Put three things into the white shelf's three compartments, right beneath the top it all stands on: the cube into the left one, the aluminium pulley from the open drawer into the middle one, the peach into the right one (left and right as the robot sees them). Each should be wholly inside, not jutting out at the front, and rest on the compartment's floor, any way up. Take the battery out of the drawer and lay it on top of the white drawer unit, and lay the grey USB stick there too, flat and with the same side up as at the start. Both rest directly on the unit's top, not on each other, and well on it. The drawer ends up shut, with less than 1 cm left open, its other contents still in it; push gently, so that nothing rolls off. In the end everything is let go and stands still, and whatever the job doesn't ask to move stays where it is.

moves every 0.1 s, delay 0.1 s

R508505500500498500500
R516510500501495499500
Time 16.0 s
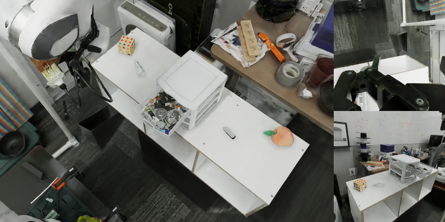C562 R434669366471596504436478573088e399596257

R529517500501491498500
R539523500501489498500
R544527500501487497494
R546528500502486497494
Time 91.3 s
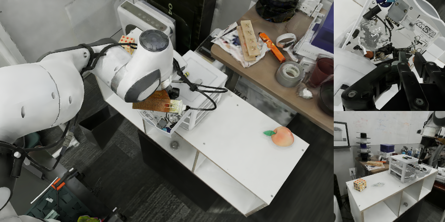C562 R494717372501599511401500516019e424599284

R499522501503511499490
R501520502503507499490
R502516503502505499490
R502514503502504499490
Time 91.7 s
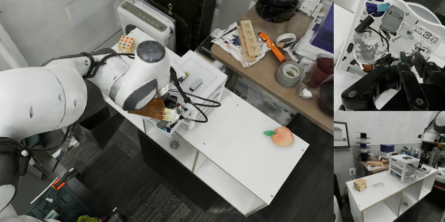C562 R494723371502599511403499522019e425600285

R502512504502503498490
R502511504502503498490
R502511503502503498490
R503511502502503498490
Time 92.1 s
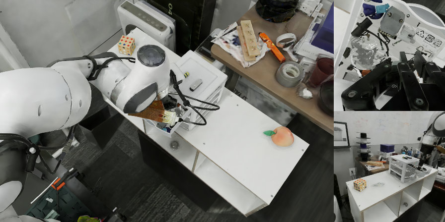C562 R493726372502599512403499523019e427601286

R503511502502503498490
R503510502502502498490
R503507502502502498490
R503504502502502498490
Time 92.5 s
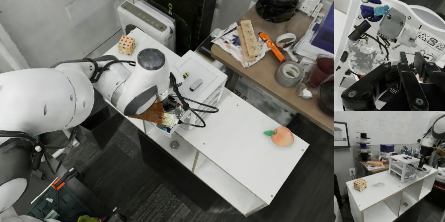C562 R493729371502599512403499523019e428601287

R503502502502502498490
R503500502502502498490
R503500502502502498490
R502500502
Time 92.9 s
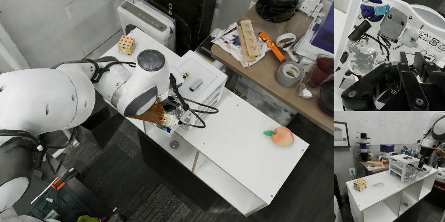C562 R494729372503599513403500523019e428601287

hold
hold
hold
hold
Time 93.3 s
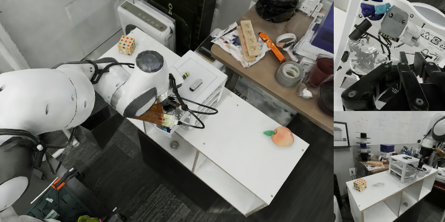C562 R494729372504599513403500525019e428601288

hold
hold
R499500499500500500514
R499500499500500500511
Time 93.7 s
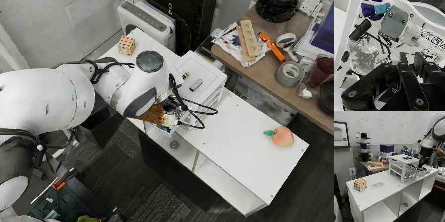C562 R494729372504599513403500525019e428601288

R499500499500500500511
R500499500
hold
hold
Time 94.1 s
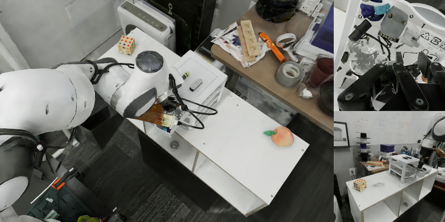C562 R494729372504599514403500525030e427601287

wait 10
R499491499
R499482499
R497468499
R494457499
R489451507502501501500
R483449514504501500500
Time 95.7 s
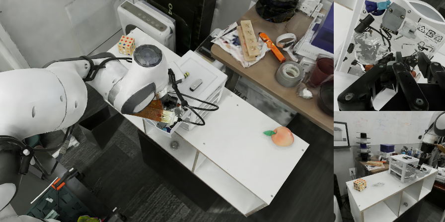C562 R494719373505599515403502525030e423599284

R475463524505501500500
R470478532505501501500
R467493537505500502506
R468502539505500502505
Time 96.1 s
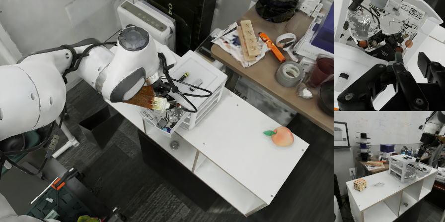C562 R487709380508598520403502526032e418597280

R473507542505501501507
R475510545506501500500
R478514547506501500506
R480515548505501500500
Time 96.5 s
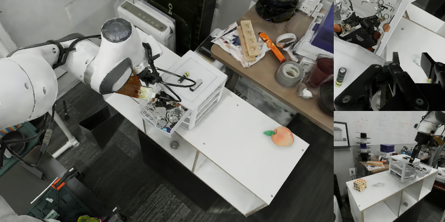C562 R478709391508596525404501527039e418598283

R483517549505501500507
R485518550505501500505
R486520550504500499507
R487521551504500499500
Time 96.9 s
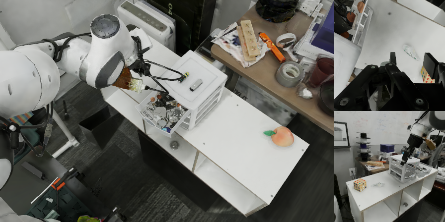C562 R472713404510595530404501528047e421600289

R487522551504500499507
R488523552504501500500
R489523552504501500508
R490524552505501499505
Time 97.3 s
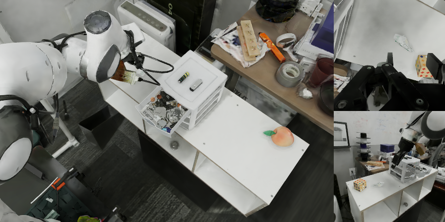C562 R466717416511593534404501528055e424604297

R491524552505500499508
R491525552505500499500
R491525552504501499507
R492525552504501499500
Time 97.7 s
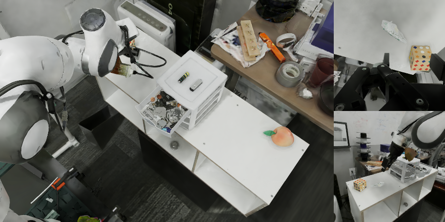C562 R462722429512591539404500529063e426609306

R491526552504501498508
R491526552505501498505
R492526550505501498508
R494525546504501498505
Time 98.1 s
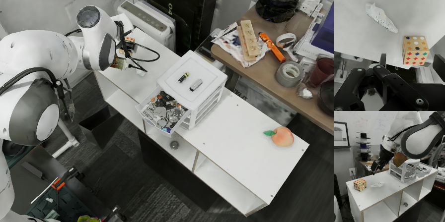C562 R458726440513589543405500530072e426615314

R497522539503500498500
R499519534503500498500
R501516530
R501515525
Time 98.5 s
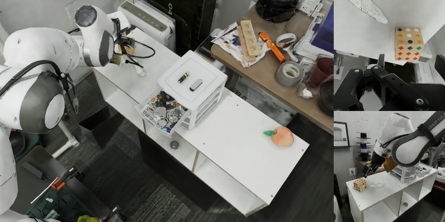C562 R454731451514587547405499530076e425621322

R502514522501500498500
R502513519
R502513516501501498500
R502513515501501499505
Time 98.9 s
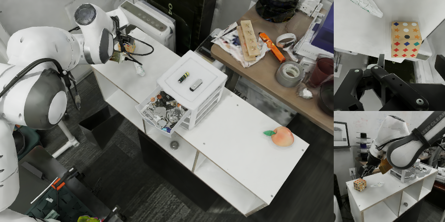C562 R453732455515587548405499530076e424624325

R502513515501500499506
R502513515
R503512512
R504511509
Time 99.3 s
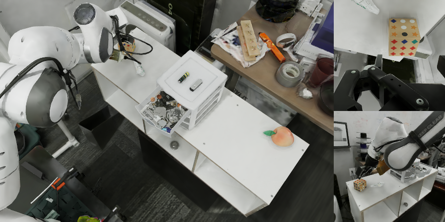C562 R453733458515586549405499530082e424626326

R504510507
R504510506
R504509505
R504510505
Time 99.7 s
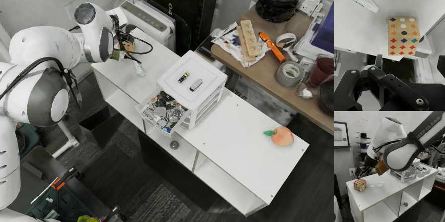C562 R453733458515586549405499530082e424627327

R504509504
R503507504
R501503503
hold
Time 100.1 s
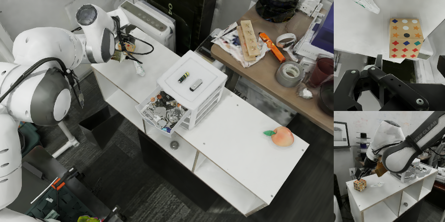C562 R454736459515586548405500530082e424629328

R500498500
R500498499
R500499498
R500499498
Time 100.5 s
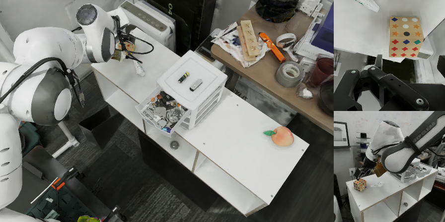C562 R454736460515586549405500530082e424629329

R500499498
R500499498
R500499498
R500499498
R500499498
R499499498
R500499498
R499499498
R499499498
R499499498
R499499498
R499500497
R499500497
R499500497
R500500498
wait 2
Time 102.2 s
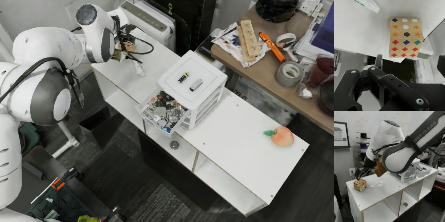C562 R453736459515586548405500530082e424629329

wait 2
R501507504
R501514507
R502524511
R503532515
R504536520
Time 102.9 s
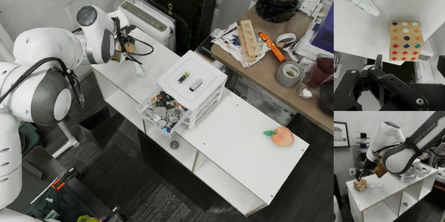C562 R453738459515587547405500530082e425630329

R505534523
R504526523
R504522522503500499500
R504518520503500499500
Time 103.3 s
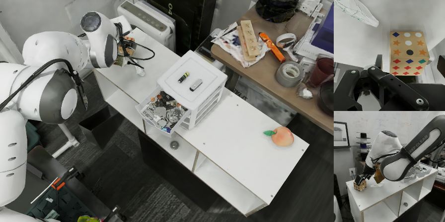C562 R454747460515587547405500530082e425635333

R504516519
R503516517
R503514516
R503514516
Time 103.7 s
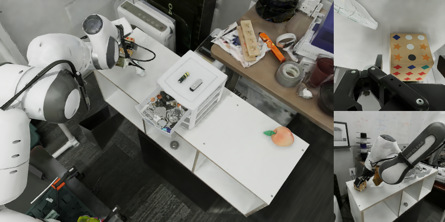C562 R454750462515587548405500530082e426639335

R503514515
R503514515
R502512514
R502509513
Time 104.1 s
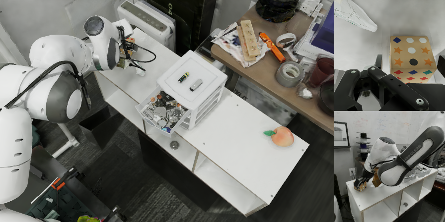C562 R455753463515587548405500530082e426641336

R502507512
R502506512
R502505511502501499460
R502506511501501499460
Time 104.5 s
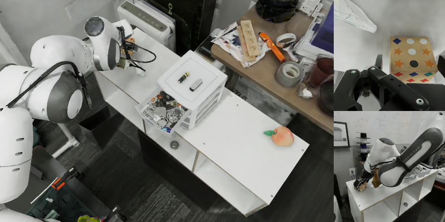C562 R455753464515586548405500530079e426642336

R501506510501500499460
R501505508501500500460
R501503505501500500460
R501502501500500500460
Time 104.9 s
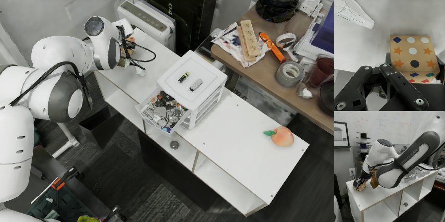C562 R455754466516586549405500530058e425644337

R501503499499500500460
R500503497
R500502497
R500503497
R500503497
R500502497
R500502497
R500502497
R500502497
R500502497
R500502497
R500502497
R500502497
R500494495
R499485494498500501490
R498469488496499502490
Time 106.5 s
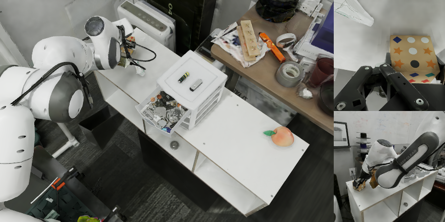C562 R455754467516586549405500531058e426644337

R496452482495499503490
R493447472496498504490
R490446462496497505490
R487458451497497505490
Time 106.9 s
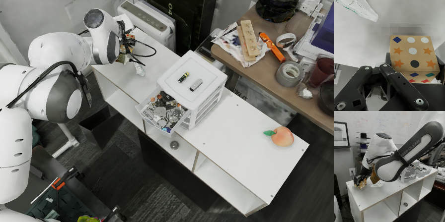C562 R455746463515588544405500531058e426638334

R485470445497497505490
R484478441497496504490
R483481441497496504490
R483480443499496503490
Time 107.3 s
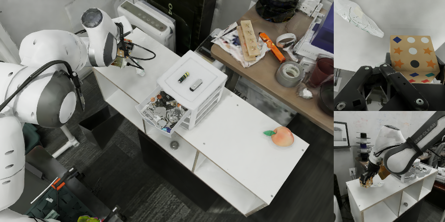C562 R453744449511592539405498531058e427627326

R484479445500497503490
R484478445500497503490
R485478445500497503490
R485478446501496503490
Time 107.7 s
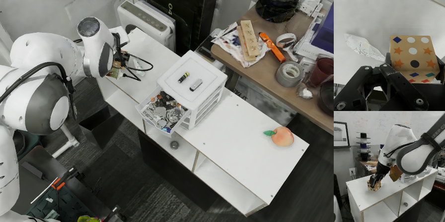C562 R449744434507593535405496530058e427619319

R486477447501496503490
R487478447501497502490
R487478447501497502490
R487478448501497502490
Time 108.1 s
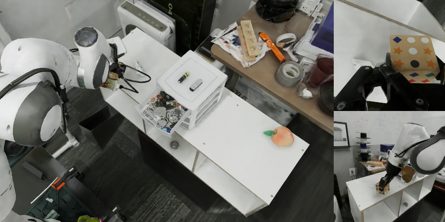C562 R446743420503595531405494529058e427612311

R488479448501497501490
R489480449501497501490
R490482449501497500490
R491487450501497501490
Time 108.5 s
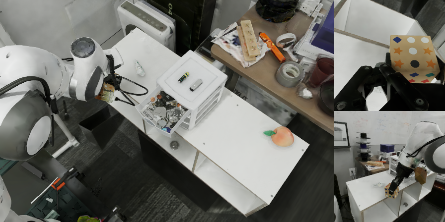C562 R442743407499596528405491529058e426607304

R492492451501497500490
R495502456501497499490
R497510461501497497490
R498519470501498496490
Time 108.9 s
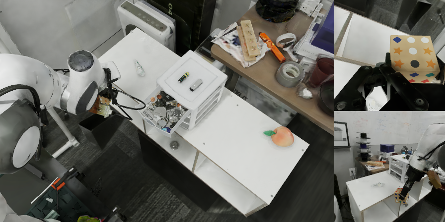C562 R439747392496597524405489528058e424604299

R499524478502498496490
R501530488502498495490
R501535497503499495490
R500538503503499496490
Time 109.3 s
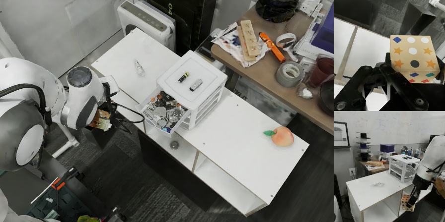C562 R439757384499598521404493527058e425607303

R499539507503500497490
R499540510503500497490
R501539513503500496490
R501539515503499496490
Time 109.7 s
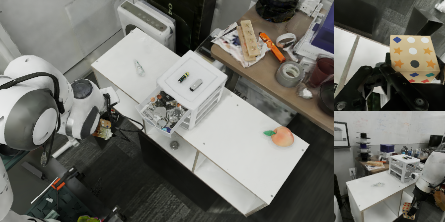C562 R439771381501598519404495527058e426614314

R501540515503499497490
R501540516503499497490
R502541515503500497490
R502541516503500497490
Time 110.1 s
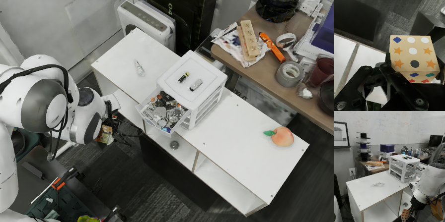C562 R439785381503598517404498526058e425625325

R501541516503500497490
R500541516504500498490
R501541516504501498490
R501541516504501499490
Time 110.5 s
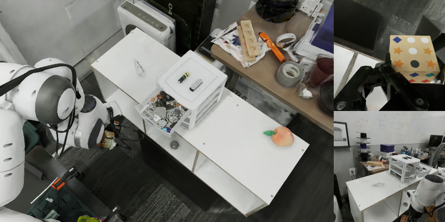C562 R439799381504599515403500525058e425637333

R501541517504501499490
R501541520504501499490
R502541523505501499490
R504537531507501499490
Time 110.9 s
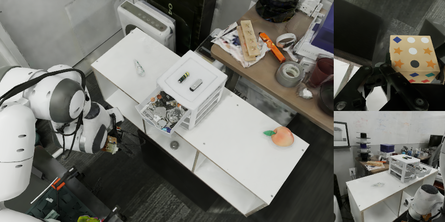C562 R439813381504599514403501525058e426650339

R506534539510501498490
R508523549514502497490
R510515556518502496490
R511506560519502496490
